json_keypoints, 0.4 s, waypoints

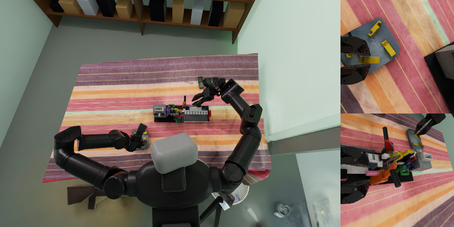R 502 -177 131, -13 72 -68, 96 -6 -26, 28. L 247 208 68, 21 -12 -97, -52 -86 -1, 16. Camera 66 0 1286, 30 0 -96, -5 -100 -2
{"right": {"points": [517.9, -263.6, 212.9, 478.6, -175.9, 137.0, 525.2, -179.0, 124.7]}, "left": {"points": [221.9, 221.6, 184.4, 238.3, 192.2, 67.9, 256.7, 222.8, 68.2]}}

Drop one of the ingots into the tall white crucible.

{"right": {"points": [518.1, -263.6, 212.8, 478.4, -175.9, 137.1, 525.7, -179.1, 124.5]}, "left": {"points": [224.2, 221.5, 232.5, 244.9, 198.7, 116.1, 255.2, 215.9, 116.3]}}
